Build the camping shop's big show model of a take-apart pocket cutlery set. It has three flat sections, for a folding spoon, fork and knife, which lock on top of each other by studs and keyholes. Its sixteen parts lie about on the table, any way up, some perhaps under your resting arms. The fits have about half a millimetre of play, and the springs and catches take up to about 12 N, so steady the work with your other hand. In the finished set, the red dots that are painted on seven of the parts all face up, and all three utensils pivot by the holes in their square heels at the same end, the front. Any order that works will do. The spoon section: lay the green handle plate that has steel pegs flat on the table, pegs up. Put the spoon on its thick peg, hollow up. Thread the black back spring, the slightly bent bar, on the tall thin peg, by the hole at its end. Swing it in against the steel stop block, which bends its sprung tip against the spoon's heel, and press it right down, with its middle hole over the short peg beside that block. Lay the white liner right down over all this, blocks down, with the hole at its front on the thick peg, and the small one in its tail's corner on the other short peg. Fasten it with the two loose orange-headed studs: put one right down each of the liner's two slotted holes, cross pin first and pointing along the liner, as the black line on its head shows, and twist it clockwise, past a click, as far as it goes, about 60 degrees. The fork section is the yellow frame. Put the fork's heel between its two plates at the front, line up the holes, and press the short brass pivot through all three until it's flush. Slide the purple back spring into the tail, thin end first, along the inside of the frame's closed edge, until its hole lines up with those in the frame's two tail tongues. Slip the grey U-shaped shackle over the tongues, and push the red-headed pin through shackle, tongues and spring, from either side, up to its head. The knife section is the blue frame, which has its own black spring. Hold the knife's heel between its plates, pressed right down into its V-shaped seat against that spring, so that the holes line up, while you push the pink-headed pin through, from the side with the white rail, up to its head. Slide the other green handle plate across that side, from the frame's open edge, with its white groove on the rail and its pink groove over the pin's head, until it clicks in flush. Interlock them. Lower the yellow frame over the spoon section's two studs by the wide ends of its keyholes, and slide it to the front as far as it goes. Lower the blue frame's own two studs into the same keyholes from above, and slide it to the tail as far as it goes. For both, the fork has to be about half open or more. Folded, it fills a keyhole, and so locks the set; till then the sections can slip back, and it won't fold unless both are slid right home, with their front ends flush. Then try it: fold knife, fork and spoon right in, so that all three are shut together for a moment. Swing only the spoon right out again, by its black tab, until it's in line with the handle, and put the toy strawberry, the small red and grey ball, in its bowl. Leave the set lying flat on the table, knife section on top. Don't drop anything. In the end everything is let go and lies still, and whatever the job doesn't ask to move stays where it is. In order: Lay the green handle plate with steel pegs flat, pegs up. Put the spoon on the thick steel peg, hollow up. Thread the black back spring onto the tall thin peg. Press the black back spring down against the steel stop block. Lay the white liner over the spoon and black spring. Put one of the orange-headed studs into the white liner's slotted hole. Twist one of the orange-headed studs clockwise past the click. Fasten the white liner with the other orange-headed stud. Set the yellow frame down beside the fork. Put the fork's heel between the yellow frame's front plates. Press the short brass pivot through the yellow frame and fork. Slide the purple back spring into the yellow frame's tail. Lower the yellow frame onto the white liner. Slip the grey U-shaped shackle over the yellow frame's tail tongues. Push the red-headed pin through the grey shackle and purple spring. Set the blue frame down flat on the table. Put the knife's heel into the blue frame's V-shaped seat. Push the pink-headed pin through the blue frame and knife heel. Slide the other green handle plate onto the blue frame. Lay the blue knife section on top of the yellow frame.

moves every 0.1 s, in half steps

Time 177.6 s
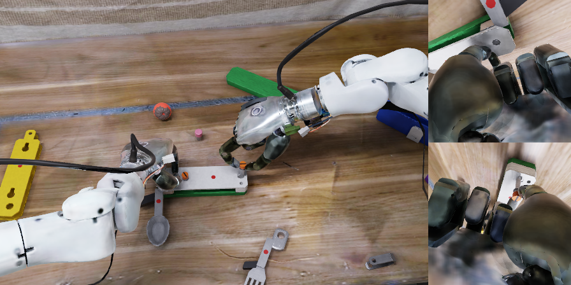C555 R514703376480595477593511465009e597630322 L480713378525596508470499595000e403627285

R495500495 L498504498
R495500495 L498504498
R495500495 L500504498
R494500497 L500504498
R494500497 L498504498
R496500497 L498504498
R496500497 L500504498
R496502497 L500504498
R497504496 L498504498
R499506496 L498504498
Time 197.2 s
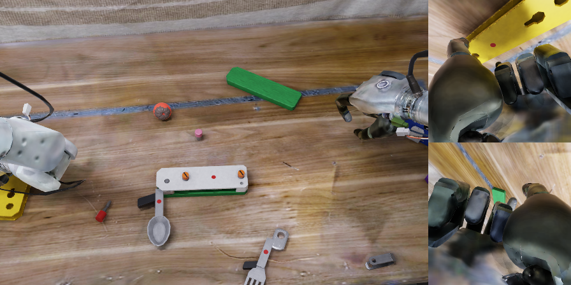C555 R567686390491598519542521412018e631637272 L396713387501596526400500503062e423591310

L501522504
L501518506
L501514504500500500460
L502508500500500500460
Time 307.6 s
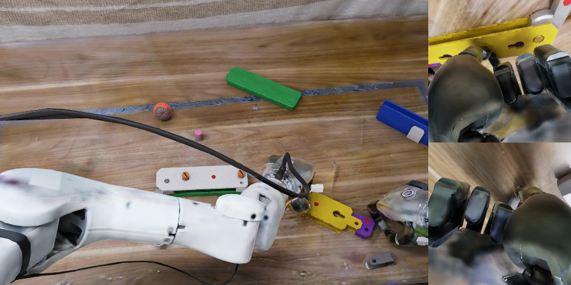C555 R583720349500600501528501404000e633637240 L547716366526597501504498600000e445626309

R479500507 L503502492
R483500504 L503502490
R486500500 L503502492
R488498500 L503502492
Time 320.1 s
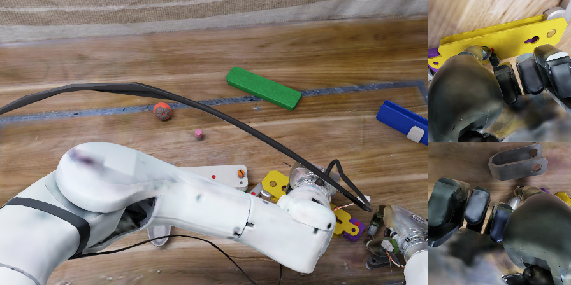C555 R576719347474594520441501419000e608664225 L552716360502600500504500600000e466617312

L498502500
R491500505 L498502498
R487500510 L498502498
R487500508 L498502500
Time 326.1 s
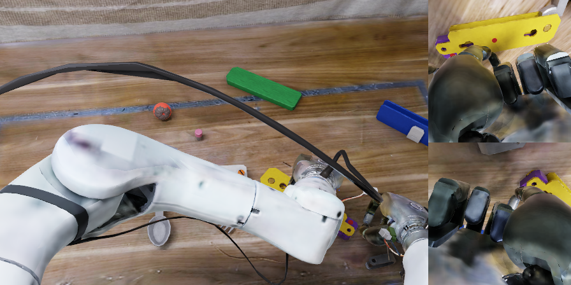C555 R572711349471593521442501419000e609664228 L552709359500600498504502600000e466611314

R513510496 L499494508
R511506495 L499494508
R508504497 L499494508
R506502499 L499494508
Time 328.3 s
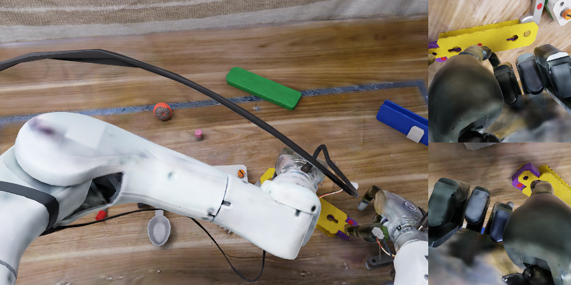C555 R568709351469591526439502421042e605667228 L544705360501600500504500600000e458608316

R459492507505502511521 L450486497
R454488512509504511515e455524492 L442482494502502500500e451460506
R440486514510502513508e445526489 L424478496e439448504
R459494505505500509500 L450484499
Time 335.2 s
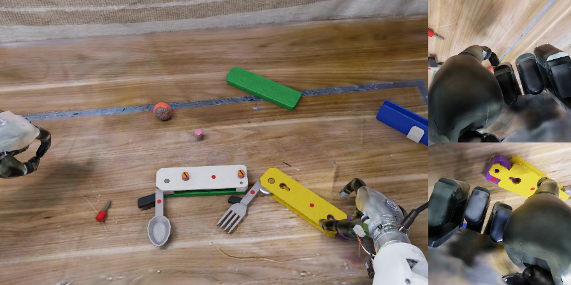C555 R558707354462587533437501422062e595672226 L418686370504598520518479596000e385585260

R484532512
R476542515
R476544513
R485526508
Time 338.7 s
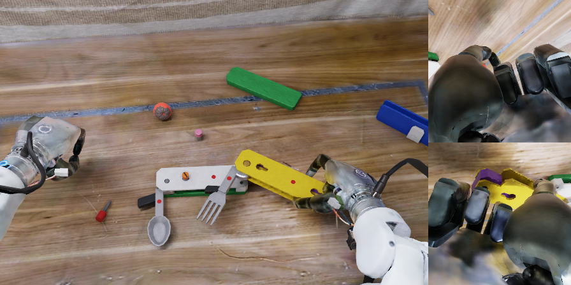C555 R542698361455586524453500412051e595676243 L434693376497596529493471595000e388590272

R450474530502474500490 L580534506504480501500
R454480528502478498490 L584530507504484499500
R454486528502478498490 L586532505504484499500
R446490527500474500490 L584532509506480499500
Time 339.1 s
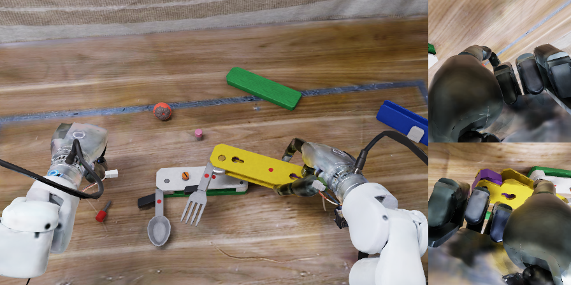C555 R533694366452586518466501406051e597676251 L444697378492595531480468593000e394599284

R450492524500476500490 L586530507506484499500
R452494530502476500490 L558522502502492498500
R443502533500472500490 L524510499
R456502528500478498490
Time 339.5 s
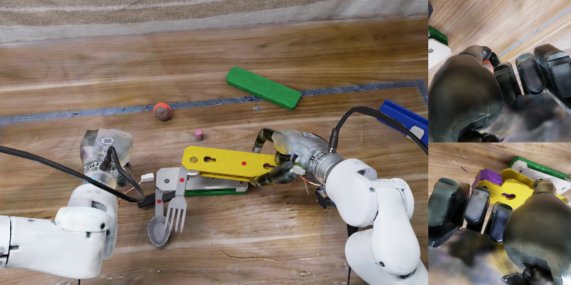C555 R520694371449586508487501401051e597675262 L455701379490594533473466590000e401610291

R462508525500480498490
R457518519500480500490
R461520519500482500490
R470516516500486500490
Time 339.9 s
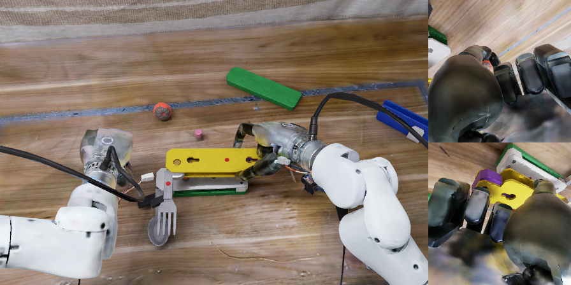C555 R512696375449586501501502400051e596675269 L455701379490594533473466590000e401610291

R483518510500492500490
R491522505
R496524501 Le503488506
R494520497498498502490 Le503486508
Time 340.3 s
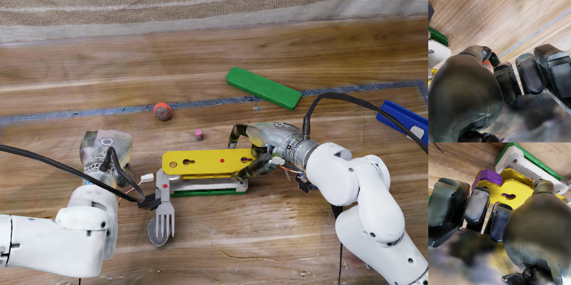C555 R510700376449586500503502400051e595675270 L455702379490594532472466590000e402610292

R494518497 L501496504
R496518499 L499496504
R496518499498498500490
R496514497e504498503
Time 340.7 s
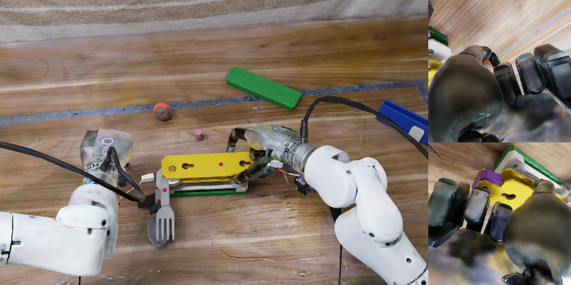C555 R510702377449586500504502400051e595675270 L455701379490594533473466590000e402609292

R496506499
hold
hold
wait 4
R500504498
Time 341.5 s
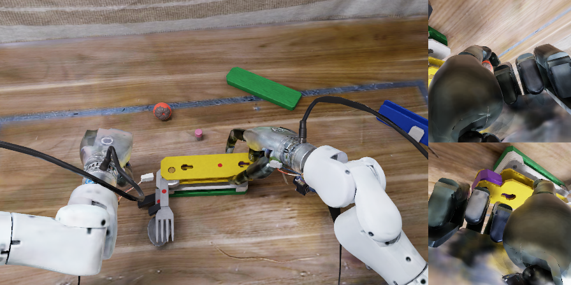C555 R509703377449586499505501400051e595675271 L455701379490594533473466590000e402609292

R500506498
R501510496500502502490
R499510496
R499510496
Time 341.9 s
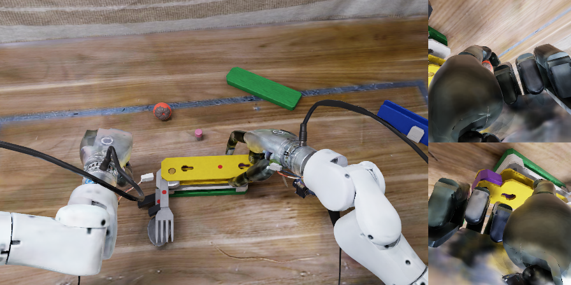C555 R509704376449586499504502400051e595675270 L455701379490594533473466590000e402609292

R500508498
R499508496
R499508496
R499508496
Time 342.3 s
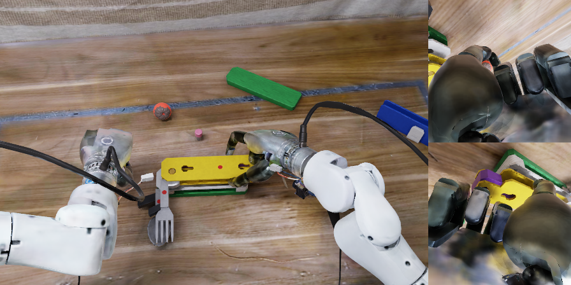C555 R509705376448586500504502400051e595675269 L455701379490594533473466590000e402609292

R499508496
R501508496
R501508496
R501506496
R501506496
R501506496
R501506496
R501506496
R501506496
R501506496
R501506496
R501504496
R501504496
R501504496
R501504496
R501504496
R500504498
R500504498
R500504498
R500504498
R500498498
R500494498
R500494498
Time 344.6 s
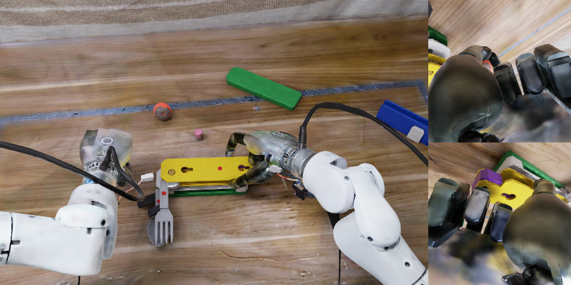C555 R509706375449586499504501400051e595675269 L455701379490594533473466590000e402609292

R500494502
R499490508
R501488508
R499490508
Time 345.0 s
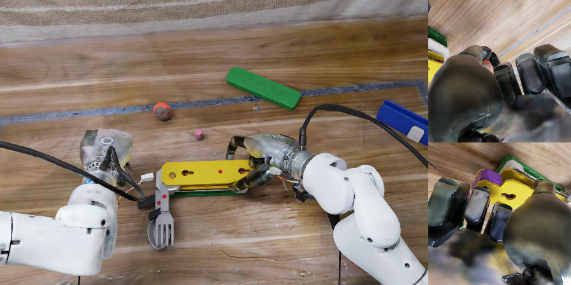C555 R510707375449586498504500400051e595675269 L455701379490594533473466590000e402609292

R499492508
R499492510
R499492508
R499490508
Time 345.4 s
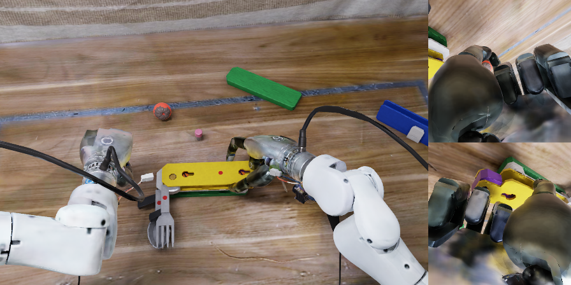C555 R510708375449586498504500400051e595675268 L455701379490594533473466590000e402609292

R499488508
R499486510
R499484510
R499484510
R497484510
R497484510
R499484510
R499484510
R499484510
R497484510
R497484510
R499486508
R499486508
R499490508
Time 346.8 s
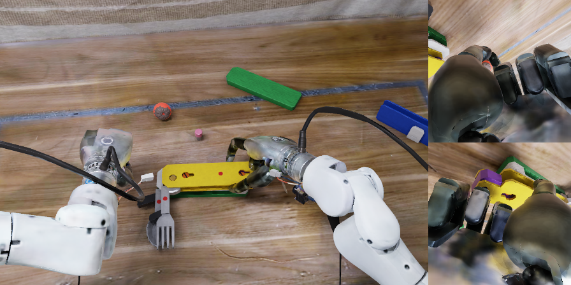C555 R510708375449586498504500400051e595675268 L455701379490594533473466590000e402609292

R499494506502502500490
R499498504502504500490
R498502502504506503490
hold
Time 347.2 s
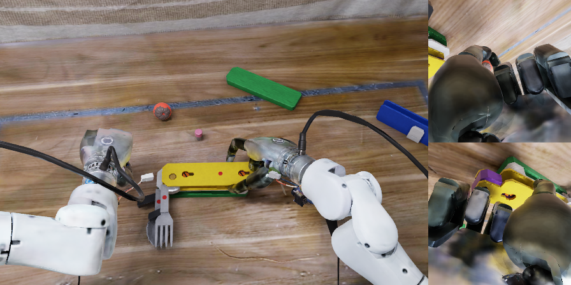C555 R510709375448586500501501400051e595676267 L455701379490594533473466590000e402609292

hold
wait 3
R500500502
R494500501
R490500503
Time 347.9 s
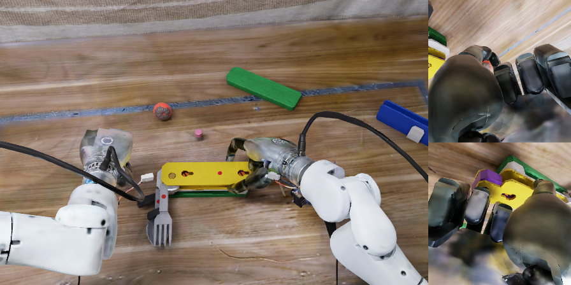C555 R509709375448585501501501400051e594676266 L455701379490594533473466590000e402609292

R486500502
R486500500
R486500500
R484500500
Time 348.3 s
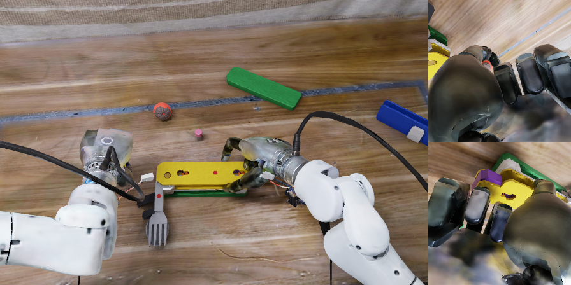C555 R507709375448585501501502400051e593676267 L455701379490594533473466590000e402609292

R490500499498498500516
R496500499498498500516
R498500500500498500516
hold
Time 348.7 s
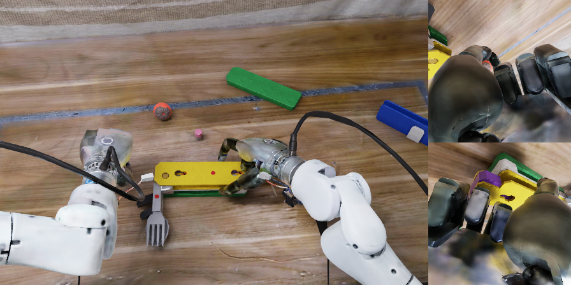C555 R506709375448585500501501400062e592676268 L455701379490594533473466590000e402609292

R500498502
R502498502
hold
R520468503
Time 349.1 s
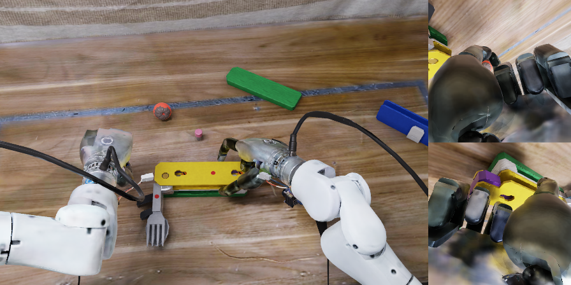C555 R506709374448585499502500400062e592676268 L455701379490594533473466590000e402609292

R538438503
R533444510
R515470510
R504492503
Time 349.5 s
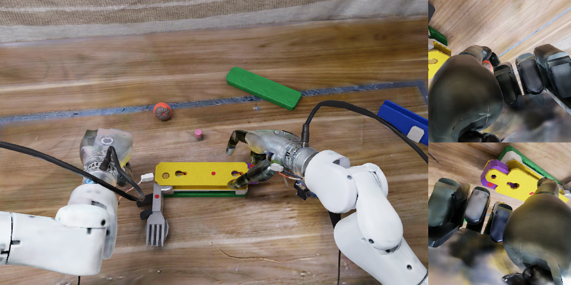C555 R510702374448585500502501400062e595675268 L455701379490594533473466590000e402609292

R503494504
R503496504
R503494504
R503494504
R503496504
R503494504
R503494504
R503494504
R503494504
R503494504
R527496492501500496493 L491482479498506500500
R552500477501498494493 L482464455498510500500
R565504468501496492500 L471454444496510499500
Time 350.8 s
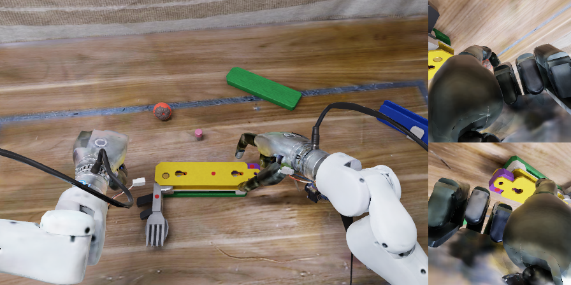C555 R516702371450587499503501400058e599674265 L453697374492594533477466591000e398603288

R543502479 L479472461496506499500
R543500481503498496492 L474470464496508499500
R550500474501496496492 L470464456496512499500
R565504468501496494500 L457456446496512499500
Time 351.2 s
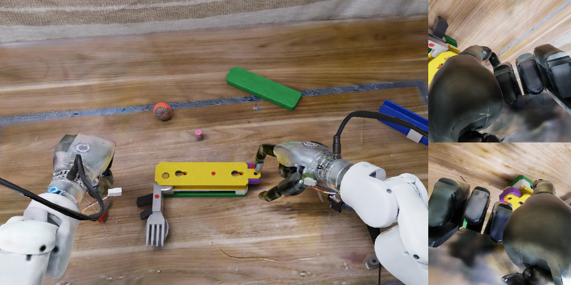C555 R524702367453588498505501400049e605671260 L450691368494595531483468593000e392594280

R545500482 L467470463496506499500
R545502480501498494493 L457474476494510501500
R552502473501496494493 L446470479494520501500
R565504468501496492500 L420464479494520501500
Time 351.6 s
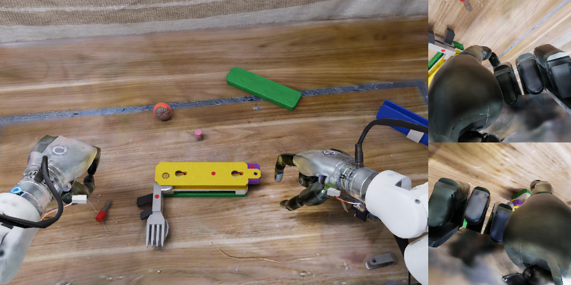C555 R535703361456590497509501400042e612666252 L443685360498596527497473596000e386583265

R545502482 L435476489498508502500
R545500482501498496492 L434490509494506497500e491554400
R528498486500498498492 L460498513496506497500
R519502494 L469490520
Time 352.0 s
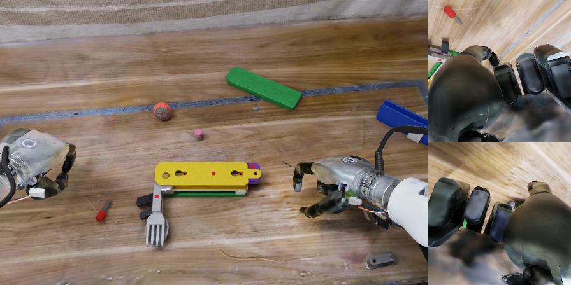C555 R542703358459591497510501400034e616663247 L433684361499597525502475597000e384590247

L496496503
hold
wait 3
R526500487503498496493 L480504514498506500500
R552502473503494494493 L458510527496512497500
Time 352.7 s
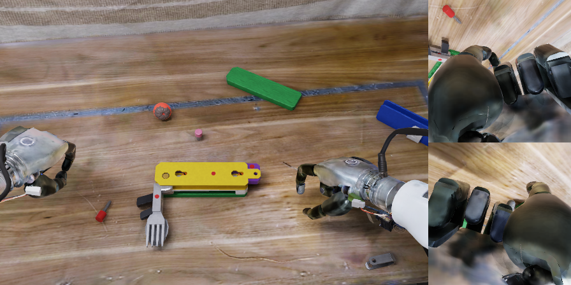C555 R544703356460592497512502401029e617661245 L431684362502597524505476597000e384588248

R562504470501496494500 L443510535496512501500
R568506473499498494500 L441512535496514503500
R570506471501496492500 L445514533494516501500
R566506474501498492500 L445516533496514501500
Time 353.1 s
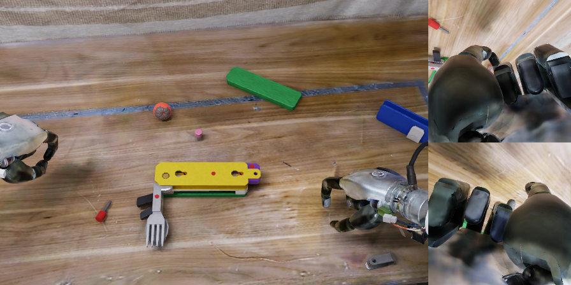C555 R556704350464593496515502401027e621656236 L421685369505598521515478596000e384584257

R566504470501498494500 L465512520498508502500e504504529
R569504469501496494500 L487510504e499512504
R566506472499498494500 L500506498
R566506472499498494500
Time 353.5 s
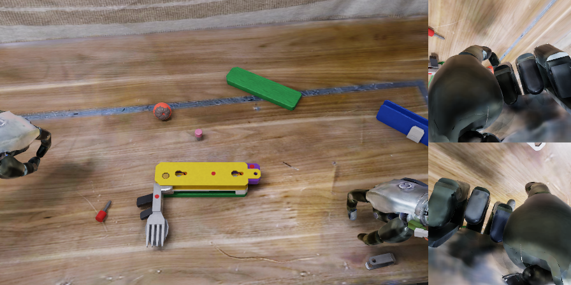C555 R568705344468595495519501402027e623650230 L418686370505598521517479596000e385584260

R564504470501498494500
R564504472501498494500
R541502483
R534502488501500496500
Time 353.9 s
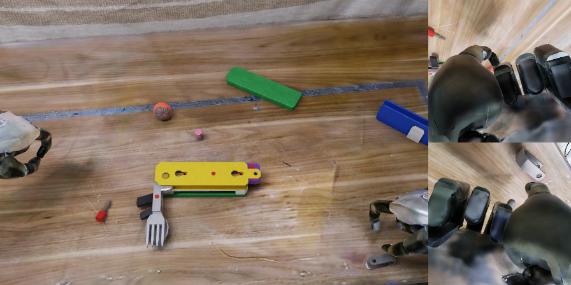C555 R577705339472596495521501402027e624646225 L418686370504598520517479596000e385584260

R530502486
R532504486
R528504490500500498500
R521502491e507486493
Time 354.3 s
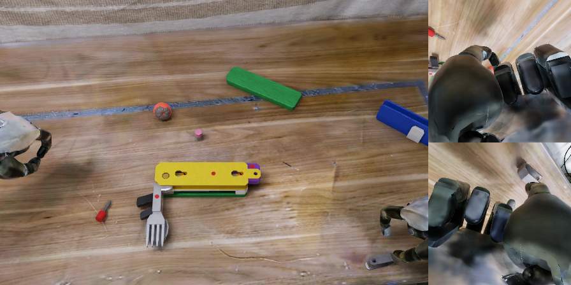C555 R582706337473596495522501402027e624645223 L418686370504598520517479596000e385584260

R519500492
R517502492498500498500
R517502494
R517502494
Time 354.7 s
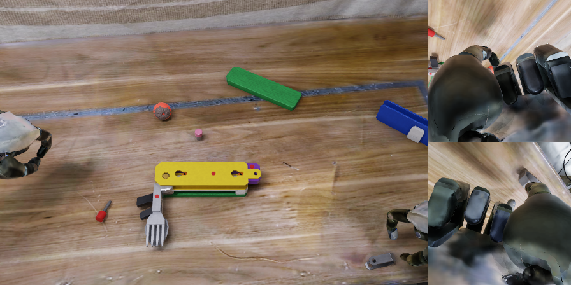C555 R585706335474597495522501403027e625643222 L418686370504598520517479596000e385584260

R515500496
R508500497
hold
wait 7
R496518499
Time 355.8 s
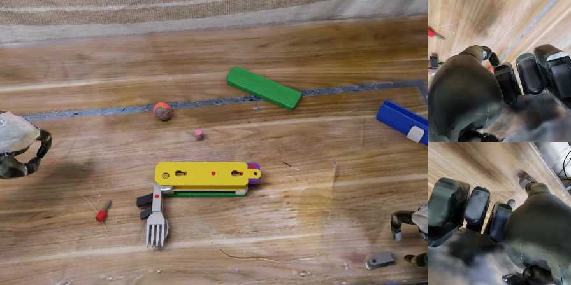C555 R587706335475597495522501402027e625643221 L418686370504598520517479596000e385584260

R492536499
R487550494
R485548494500502500500
R488530496
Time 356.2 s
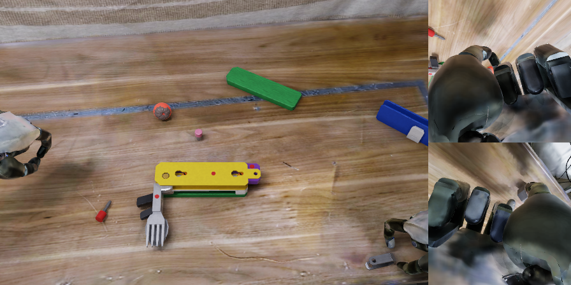C555 R585714334475597496521501402027e624645221 L418686370504598520517479596000e385584260

R490520497
R494516501
R494514499498500500473
R496506499498498500473
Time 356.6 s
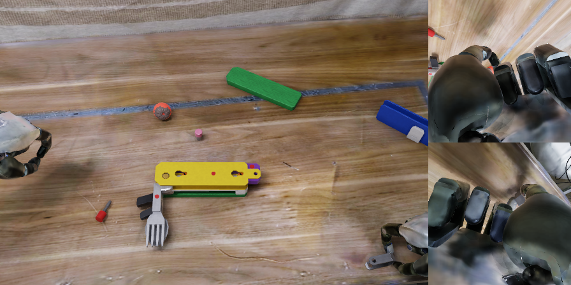C555 R584717334475597495521501402013e623646221 L418686370504598520517479596000e385584260

R498502500500498500489
R498502500500500500489
R498502500500500500489
R498474500
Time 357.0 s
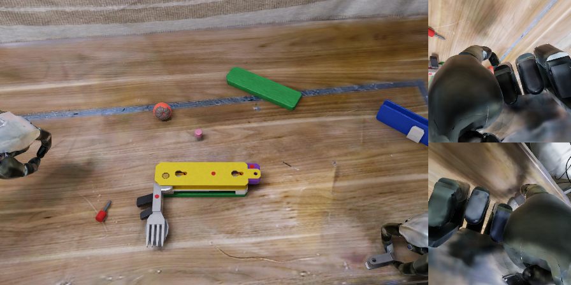C555 R584716334474597495521501402013e623646221 L418686370504598520517479596000e385584260

R496446497
R499454504
R501482504
hold
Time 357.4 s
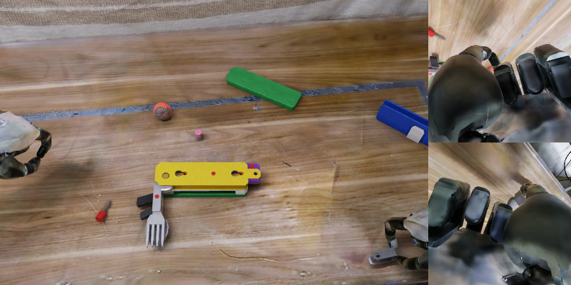C555 R584710334474597495521501402013e624644220 L418686370504598520517479596000e385584260

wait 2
R477496521500502498490 L526504503498494498500
R454494540500506500490 L554508507497490496500
R433490550502504502490 L578512504495492493500
R456496528 L554508501497496496500
